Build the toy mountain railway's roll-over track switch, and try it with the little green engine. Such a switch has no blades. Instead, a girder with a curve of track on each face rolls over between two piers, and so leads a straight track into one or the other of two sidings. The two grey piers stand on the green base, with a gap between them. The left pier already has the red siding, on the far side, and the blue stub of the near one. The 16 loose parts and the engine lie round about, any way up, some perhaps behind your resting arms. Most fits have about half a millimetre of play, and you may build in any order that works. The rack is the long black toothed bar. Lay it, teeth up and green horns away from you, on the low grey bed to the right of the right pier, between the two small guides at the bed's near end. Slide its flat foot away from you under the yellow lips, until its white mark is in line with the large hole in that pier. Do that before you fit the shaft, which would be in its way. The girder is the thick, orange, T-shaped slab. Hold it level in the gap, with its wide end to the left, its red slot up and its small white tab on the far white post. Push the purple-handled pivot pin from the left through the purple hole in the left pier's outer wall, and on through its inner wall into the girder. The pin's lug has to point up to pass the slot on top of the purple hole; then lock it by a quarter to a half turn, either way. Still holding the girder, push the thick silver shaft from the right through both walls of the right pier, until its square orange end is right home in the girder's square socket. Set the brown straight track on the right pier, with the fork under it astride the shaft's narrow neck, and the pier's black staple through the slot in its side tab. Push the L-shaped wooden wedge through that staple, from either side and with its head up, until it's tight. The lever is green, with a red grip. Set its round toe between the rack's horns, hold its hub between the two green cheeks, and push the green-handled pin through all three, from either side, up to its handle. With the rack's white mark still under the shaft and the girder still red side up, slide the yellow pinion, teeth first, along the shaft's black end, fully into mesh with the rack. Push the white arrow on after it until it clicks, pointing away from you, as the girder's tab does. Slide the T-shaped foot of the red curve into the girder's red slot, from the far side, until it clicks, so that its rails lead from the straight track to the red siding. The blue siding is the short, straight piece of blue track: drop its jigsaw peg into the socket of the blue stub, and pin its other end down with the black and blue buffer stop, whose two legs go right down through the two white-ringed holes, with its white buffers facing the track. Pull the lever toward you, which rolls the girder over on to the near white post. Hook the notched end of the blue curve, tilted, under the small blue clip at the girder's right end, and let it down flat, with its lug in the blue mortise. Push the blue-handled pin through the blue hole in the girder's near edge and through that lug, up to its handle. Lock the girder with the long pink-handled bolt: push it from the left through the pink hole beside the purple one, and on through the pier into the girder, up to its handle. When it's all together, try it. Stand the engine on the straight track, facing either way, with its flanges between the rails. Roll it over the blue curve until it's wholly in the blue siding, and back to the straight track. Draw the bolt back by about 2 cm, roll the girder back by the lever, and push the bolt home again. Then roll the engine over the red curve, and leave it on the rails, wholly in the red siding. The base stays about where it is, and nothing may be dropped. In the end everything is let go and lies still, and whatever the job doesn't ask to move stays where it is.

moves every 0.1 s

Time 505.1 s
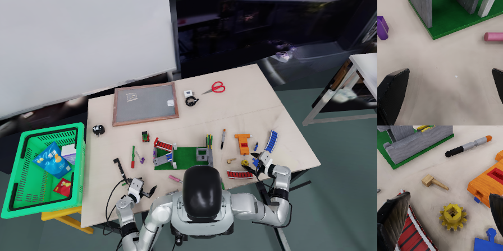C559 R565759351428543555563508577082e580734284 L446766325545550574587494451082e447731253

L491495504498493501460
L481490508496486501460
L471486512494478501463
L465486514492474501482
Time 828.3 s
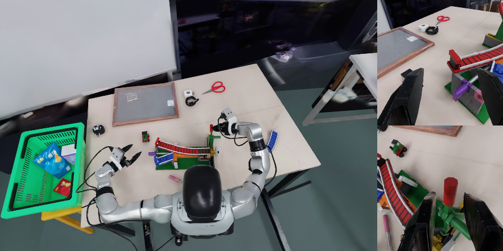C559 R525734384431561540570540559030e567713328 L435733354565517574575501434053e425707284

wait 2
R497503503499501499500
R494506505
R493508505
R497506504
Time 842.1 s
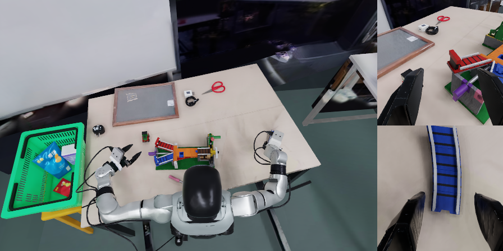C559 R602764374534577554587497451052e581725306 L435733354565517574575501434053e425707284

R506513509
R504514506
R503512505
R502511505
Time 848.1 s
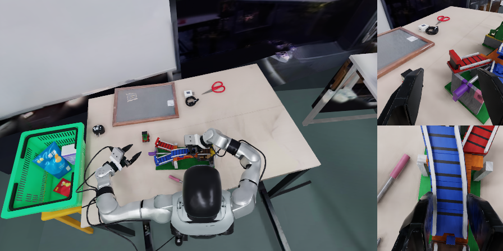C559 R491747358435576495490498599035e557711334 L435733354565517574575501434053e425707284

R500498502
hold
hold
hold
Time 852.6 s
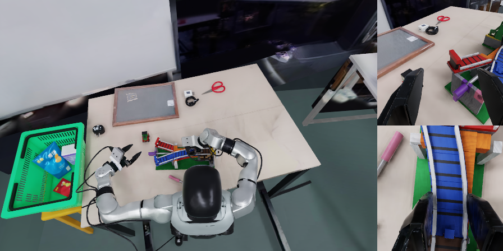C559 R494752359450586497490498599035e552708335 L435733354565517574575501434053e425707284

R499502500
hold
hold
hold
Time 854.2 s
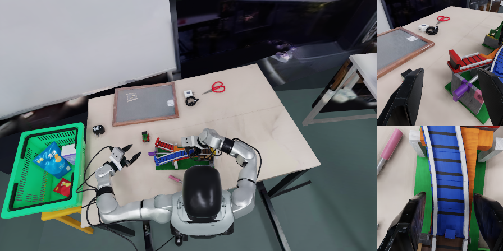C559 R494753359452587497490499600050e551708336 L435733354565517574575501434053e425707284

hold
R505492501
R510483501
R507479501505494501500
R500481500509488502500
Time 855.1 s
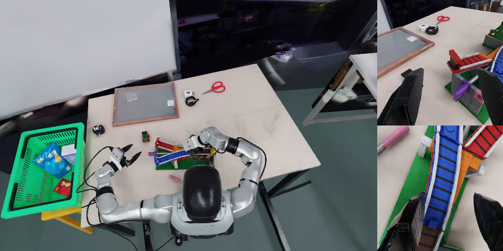C559 R493744358447585503459472587050e556704335 L435733354565517574575501434053e425707284

R488497484523466501500
R490499481522465500500
R494504476520464498477
R496506473519464497478
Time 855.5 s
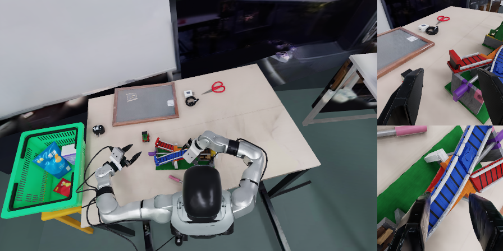C559 R489744352445584502429452553035e557704334 L435733354565517574575501434053e425707284

R502509470518463496488
R505511468517463495500
R510515468516463493500
R514517468515463492500
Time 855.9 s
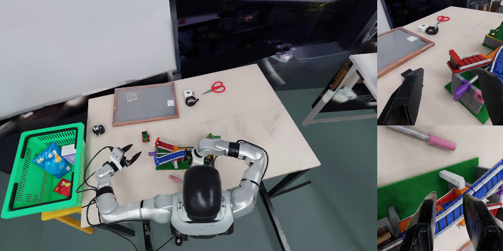C559 R491747341450587496413450506028e559704334 L435733354565517574575501434053e425707284

R519519469514463491500
R523520470513463490500
R528521472513463489500
R532522474512463488500
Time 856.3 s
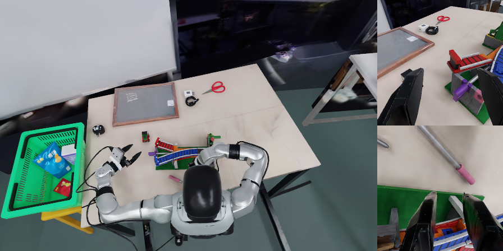C559 R499753332462592492417463460028e560704334 L435733354565517574575501434053e425707284

R536522478512463487500
R539523480511463486500
R542522485511464485500
R545520489511464485500
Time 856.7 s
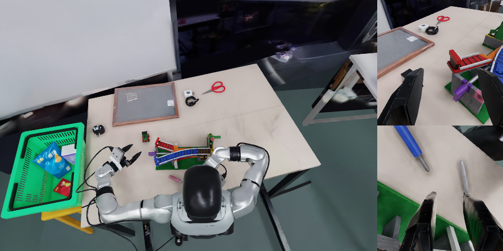C559 R510759326478597493435480426028e560704333 L435733354565517574575501434053e425707284

R543517494510468485500
R540515497509471486500
R531512498506478488500
R525509499504483490500
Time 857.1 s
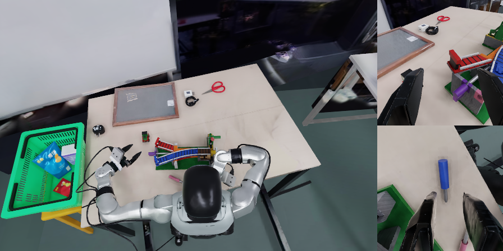C559 R524764326495600500466499406028e562705333 L435733354565517574575501434053e425707284

R515506499502491494500
R508504498500496497500
R504503497
R503502498
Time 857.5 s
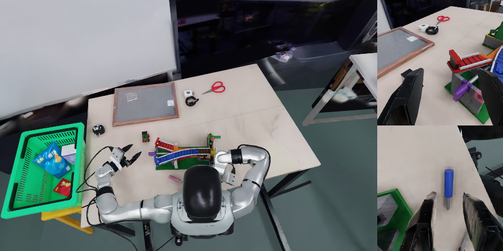C559 R526764326498600502471502404028e562705332 L435733354565517574575501434053e425707284

R503502497
R503502498
R502502498
R502502498
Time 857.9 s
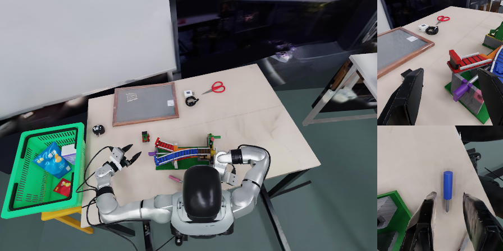C559 R526764326499600502471501404028e562705332 L435733354565517574575501434053e425707284

R501501499
hold
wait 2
R500508501
R501514501
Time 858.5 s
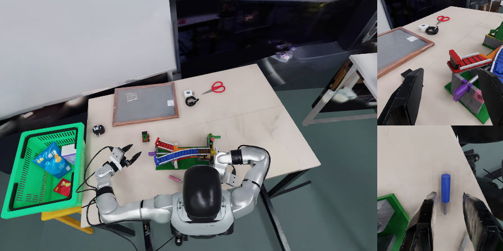C559 R527766325499600500472500404028e562707332 L435733354565517574575501434053e425707284

R501515502
R500513504502500500500
R499511504
R499510503
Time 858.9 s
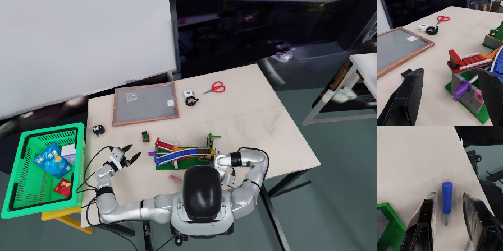C559 R527771325499600502472501404028e562711332 L435733354565517574575501434053e425707284

R500508503
R500508502
R499507502
R499506502
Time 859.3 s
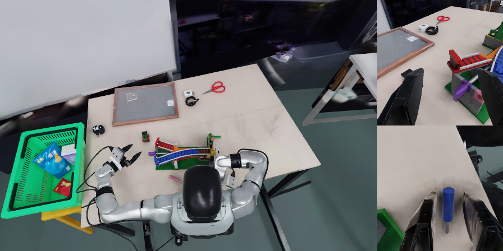C559 R527774325499600502472502404028e562714331 L435733354565517574575501434053e425707284

R499505502
R499503502
R499501501
hold
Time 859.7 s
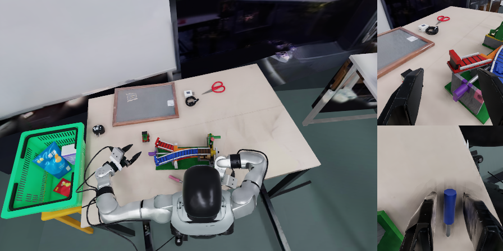C559 R527775325500600502472502404028e562715331 L435733354565517574575501434053e425707284

hold
R499500501500500500472
R499500501500500500472
R500500500500500500486
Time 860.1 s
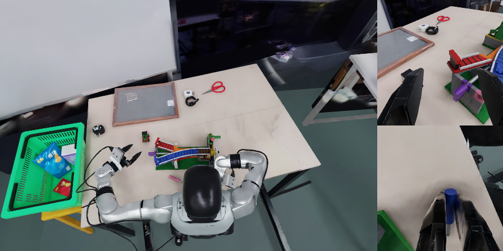C559 R527775326499600502472502404011e562714331 L435733354565517574575501434053e425707284

R500500500500500500490
R500500500500500500490
R500500500500500500490
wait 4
R500490500
R500479500
R492474499496506504490
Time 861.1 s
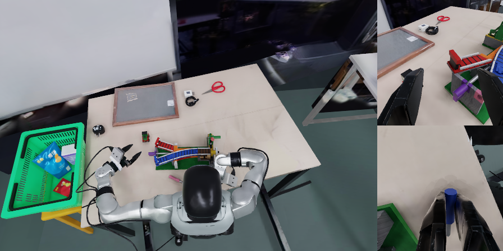C559 R527771327500600503471503404011e562711332 L435733354565517574575501434053e425707284

R484476497493512508490
R473482500489521513490
R465487505487528516490
R461489507486531519490
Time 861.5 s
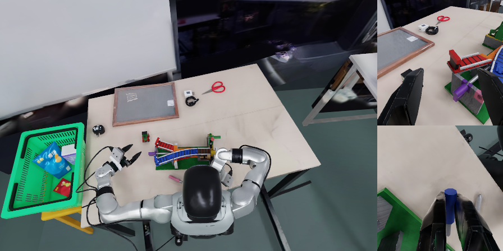C559 R518765327484599493449486415011e563709331 L435733354565517574575501434053e425707284

R460489508486532520490
R459489509486532520490
R459488511486533519490
R458488510487532519490
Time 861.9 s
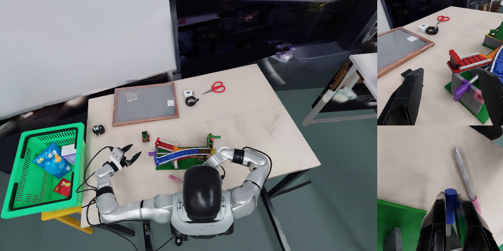C559 R507763329462592487429463440011e564714330 L435733354565517574575501434053e425707284

R459487510487532520490
R464488510489528518490
R468487508490524516490
R475488506493517512490
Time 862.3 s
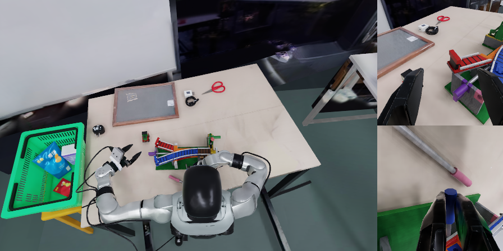C559 R493761332440580493423440477011e564722327 L435733354565517574575501434053e425707284

R480490505495514510490
R485491504496510508490
R488492503497507506490
R489493504498507506490
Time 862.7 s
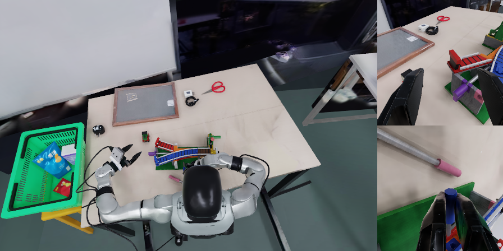C559 R489760334434575497426434490011e563725326 L435733354565517574575501434053e425707284

R488493504497507506490
R489493508498506506490
R491493513499504505490
R495496511499503503490
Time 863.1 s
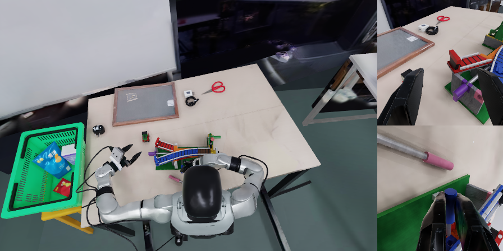C559 R486759337430571500429430498011e562726326 L435733354565517574575501434053e425707284

R497496505
R498495500
R498495500
R498496500
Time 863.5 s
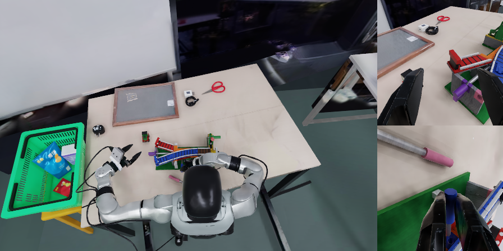C559 R485759337430571501429430498011e561726326 L435733354565517574575501434053e425707284

R498496500
R498497500
R499497500
R499498500
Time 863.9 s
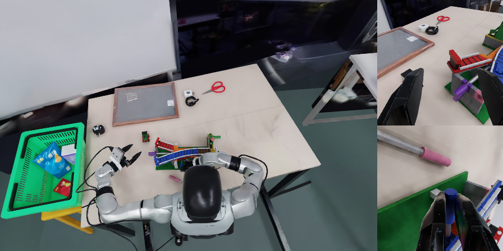C559 R485758338429570501430429498011e561726326 L435733354565517574575501434053e425707284

hold
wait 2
R500500502
R501499504501501499490
R501500506
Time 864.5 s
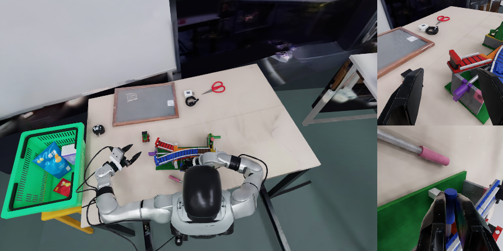C559 R485758338429570501430429498011e561726327 L435733354565517574575501434053e425707284

R501501507
R501501508
R500501508
R500500508
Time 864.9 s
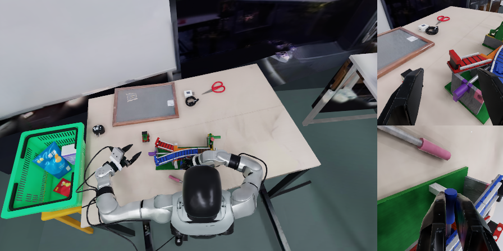C559 R485758340429571501429430498011e561725327 L435733354565517574575501434053e425707284

R500500509
R500500506
R500500503
R500500502
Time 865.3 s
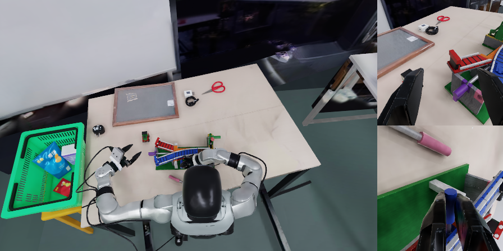C559 R485758342430571501429430498011e560725328 L435733354565517574575501434053e425707284

hold
R500500503
R501500505
R501500506
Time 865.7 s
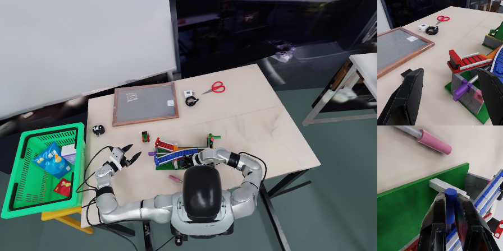C559 R485758342429571501429430498011e560724328 L435733354565517574575501434053e425707284

R500500507
R500500508
R500500509
R500500508
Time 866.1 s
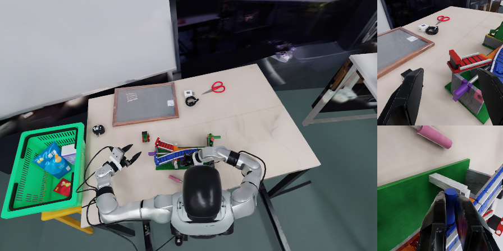C559 R485758345430571501429430498011e559724329 L435733354565517574575501434053e425707284

R500499507
R500500507
R500500505
R500500503
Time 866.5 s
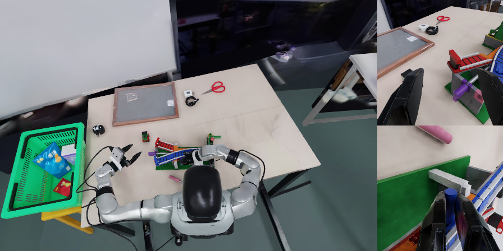C559 R485758346429571501429430498011e558723329 L435733354565517574575501434053e425707284

hold
hold
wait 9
R500500500500500500517
R500500500500500500517
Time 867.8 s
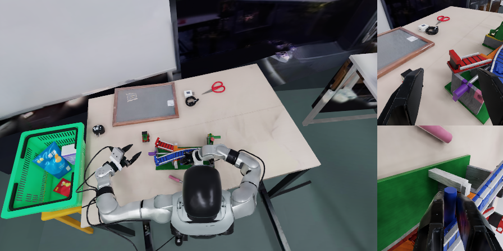C559 R485758347429571502429429498020e558723329 L435733354565517574575501434053e425707284

R500500500500500500512
R500500498
R500500498
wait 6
R507494499 L513504496496505498477
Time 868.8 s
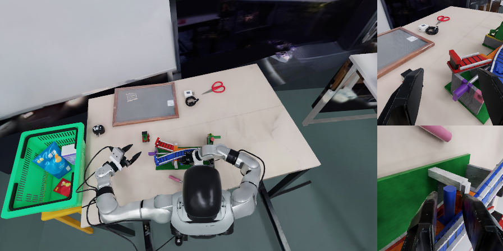C559 R485758347430571502429430498026e559723329 L436733354565518573575501433048e425707284

R514487499 L526507492492510495477
R512479500494503501500 L545510486486517493488
R507474500488506503500 L556511482483521492500
R498470504479511504523 L563510478482524495500
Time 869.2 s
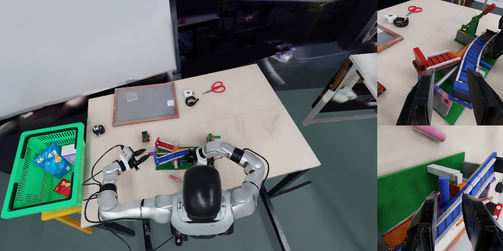C559 R489751347429570499430429508032e562720329 L451736349580523555559485421031e425703286

R494469507473516505523 L563509476482524498500
R491471509468519505512 L554506477486521501500
R492474511466520505500 L544506479489518502500
R490477511466520505500 L535506480491515504500
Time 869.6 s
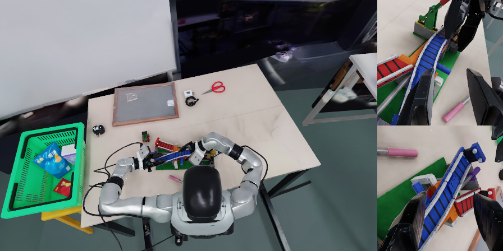C559 R486740349423563489440435546049e559718331 L469735343591529530538474411031e426700290

R490480512466521505500 L531507481492514505500
R491484512466521505500 L532510475491517508500
R491487512466521505500 L537509473492521511500
R491490512466520504500 L538516465492526518500
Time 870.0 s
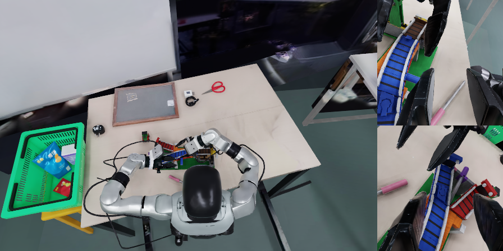C559 R482735352417553483458459581049e556719332 L482735336592538507519472406031e426703294

R491493513466520504500 L537521460493529524500
R492496512470519504500 L526527462497529530500
R493498511473517503500 L515532466499528533500
R495501509479513502500 L499536476504525534500
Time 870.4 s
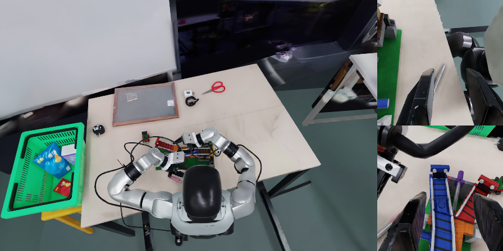C559 R478732354411543484476486596049e553720332 L492739326576561479495474404031e428709305

R497503508484510501500 L490537483508523534500
R499503506491506501500 L480538495513521534500
R500503504496503500500 L476537503517521533500
R501502503 L473534510518517530500
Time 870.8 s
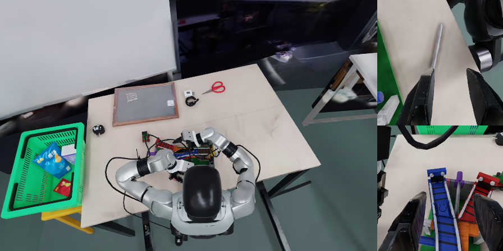C559 R477733356409540485483499599049e552721332 L486752324535590475474484405031e435708317

R501502502 L473529513518515526500
R501502502 L478522513514511519500
R500502502 L483517511511508514500
R500502502 L488512509509506510500
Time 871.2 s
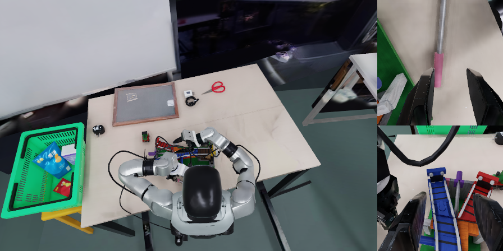C559 R477733356409540485484499599049e552721332 L479759327511598486465491407031e437706320

L490509510509506508500
L491508510509506508500
L491508510509506508500
L491508510509506507500
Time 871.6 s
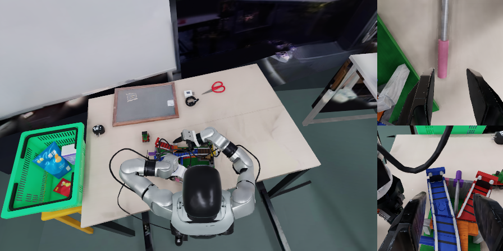C559 R477733356409540486484499599049e552721332 L476761330502600493461495408031e438706321

L491508511509505507500
L495505508506504505500
L498502505504503503500
L501500503502502501500
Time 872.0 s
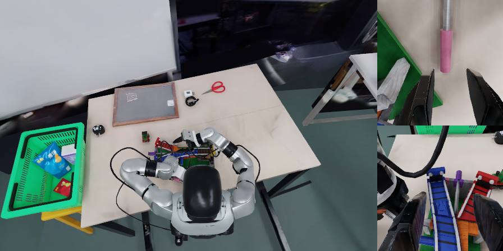C559 R477733356409540485484499599049e552721332 L473763331496600499458497409031e439706322

L502499503
L502499503
L501498503
L501499502
